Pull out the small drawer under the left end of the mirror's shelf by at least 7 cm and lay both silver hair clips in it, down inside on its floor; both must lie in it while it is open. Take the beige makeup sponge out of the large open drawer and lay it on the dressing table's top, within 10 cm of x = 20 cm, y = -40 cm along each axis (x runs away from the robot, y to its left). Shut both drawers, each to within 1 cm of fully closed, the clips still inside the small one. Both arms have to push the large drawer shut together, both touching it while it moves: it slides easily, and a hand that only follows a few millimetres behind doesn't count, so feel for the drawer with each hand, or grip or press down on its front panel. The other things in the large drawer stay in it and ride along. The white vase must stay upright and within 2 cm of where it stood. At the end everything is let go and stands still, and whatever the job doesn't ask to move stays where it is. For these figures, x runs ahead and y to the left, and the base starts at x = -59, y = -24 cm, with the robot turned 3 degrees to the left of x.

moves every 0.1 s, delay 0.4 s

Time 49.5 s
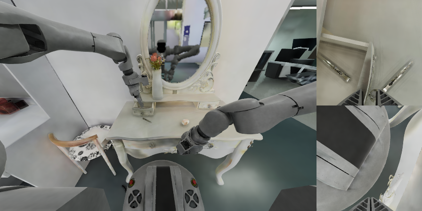C534 R531632323474595520449469580000e628524287 L472593387518598512517509402015e423483304 E500533

L500513489500529504500
L500511491500523503500
L499509493499516502500
L498505496499508502500
L499503498500503501500e505496500
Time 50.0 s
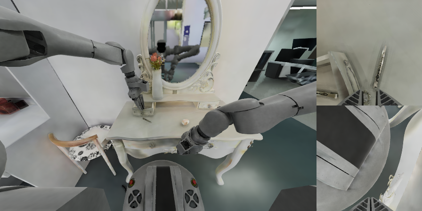C534 R531632323474595520449469580000e628524287 L472598382515599505465510407015e423485306 E500533

L499501499e504496499
L501497501
hold
hold
hold
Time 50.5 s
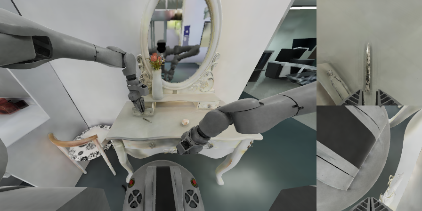C534 R531632323474595520449469580000e628524287 L472601380513599501448508415015e424486307 E500533

hold
hold
hold
hold
L506513497500500500511
